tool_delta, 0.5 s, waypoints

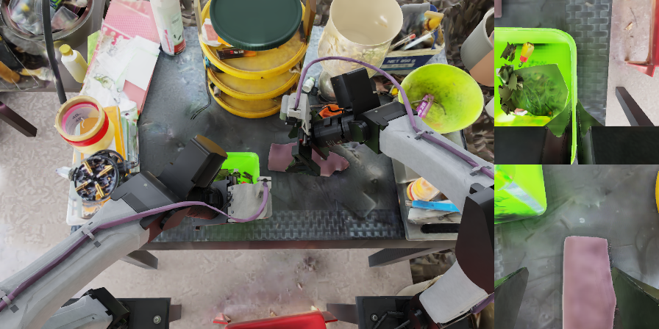R 103 730 305, -79 61 3, 13 11 99, 85. L -36 700 164, 57 82 8, 2 9 -100, 1. Camera 815, 1 94 35, 100 -1 0

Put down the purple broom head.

R533492465496504493501 L489503513496498499499
